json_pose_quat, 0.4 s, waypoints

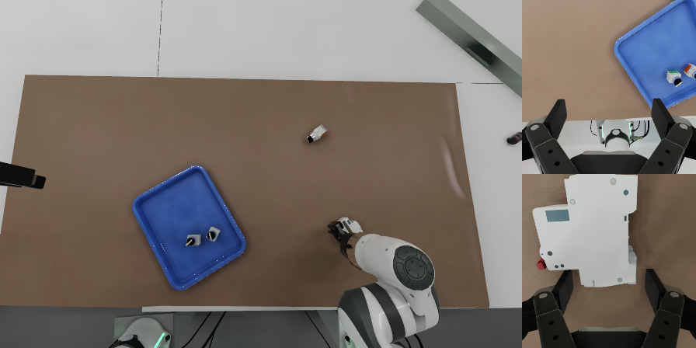R 357 -256 20, 0 1 -100, -86 -51 0, 71. L 504 426 361, -8 -1 -100, -5 -100 1, 87. Camera 461 9 751, 15 -2 -99, 0 -100 2
{"right": {"position": [0.357, -0.256, 0.020], "rotation": [0.002, -0.869, 0.494, 0.003], "gripper": 0.071}, "left": {"position": [0.504, 0.426, 0.361], "rotation": [0.004, 0.999, -0.024, -0.039], "gripper": 0.087}}

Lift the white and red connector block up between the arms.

{"right": {"position": [0.360, -0.263, 0.018], "rotation": [-0.002, -0.875, 0.484, 0.002]}}
